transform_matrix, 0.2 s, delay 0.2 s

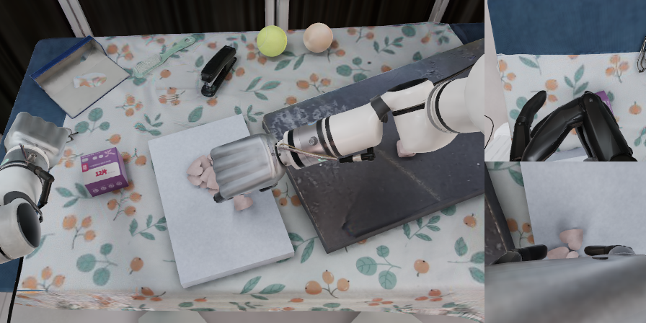R 359 73 63, -1 1 -100, -29 96 1, 44, tips -14 92 126, -24 130 141, -27 82 85, -45 82 84, -55 84 62. L 371 417 105, -13 11 -99, 99 -2 -13, 51, tips 31 87 124, 48 130 135, 39 81 78, 58 80 75, 65 81 53. Camera 21 16 740, 50 8 -86, 4 -100 -7
right matrix: -0.958 -0.286 -0.007 0.359 -0.286 0.958 0.009 0.073 0.004 0.010 -1.000 0.063; gripper: 0.044; thumb: -0.014 0.092 0.126; index: -0.024 0.130 0.141; middle: -0.027 0.082 0.085; ring: -0.045 0.082 0.084; little: -0.055 0.084 0.062
left matrix: 0.035 0.991 -0.132 0.371 0.994 -0.020 0.111 0.417 0.108 -0.135 -0.985 0.105; gripper: 0.051; thumb: 0.031 0.087 0.124; index: 0.048 0.130 0.135; middle: 0.039 0.081 0.078; ring: 0.058 0.080 0.075; little: 0.065 0.081 0.053

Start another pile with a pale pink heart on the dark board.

right matrix: -0.952 -0.306 0.004 0.353 -0.306 0.952 0.006 0.080 -0.006 0.005 -1.000 0.052; thumb: -0.014 0.093 0.126; index: -0.024 0.129 0.141
left matrix: 0.036 0.991 -0.131 0.371 0.993 -0.022 0.112 0.417 0.108 -0.134 -0.985 0.105; gripper: 0.055; thumb: 0.031 0.088 0.123; index: 0.048 0.129 0.135
